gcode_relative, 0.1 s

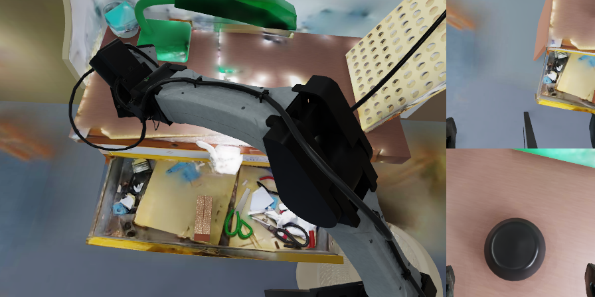R 474 74 49, 68 8 -72, 13 -99 1, 95. L 272 354 308, 47 -1 -88, -1 -100 1, 98. Camera 67 -9 545, 45 -12 -89, -13 -99 7

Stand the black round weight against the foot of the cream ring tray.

T1 G91 G1 X3.4 Y0.2 Z-3.8 A0.0 B0.0 C0.0 S91.7
